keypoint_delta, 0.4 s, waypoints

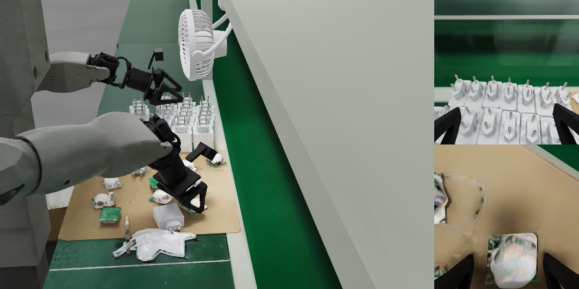R -59 661 1037, 34 91 25, 60 0 -80, 65. L -109 545 1423, 92 37 8, 8 0 -100, 89. Camera 678, 0 44 90, 100 0 0

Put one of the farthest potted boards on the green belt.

R505503501509501485488502514
